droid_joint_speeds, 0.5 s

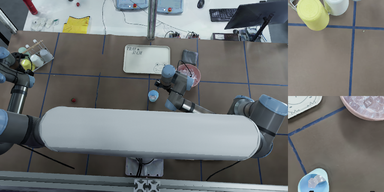R joints 34 -50 104 -105 113 91, 433 -114 168, 0 0 -100, -44 -90 0, 86. L joints -91 -86 -95 -86 -136 0, 457 840 230, -4 1 -100, 6 -100 -1, 88. Camera -173 14 1633, 36 1 -93, 4 -100 1

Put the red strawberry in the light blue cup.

[0.21, -0.21, 0.36, -0.24, 0.13, -0.19, 0.00, 0.00, 0.00, 0.00, 0.00, 0.00, 0.00, 0.00]
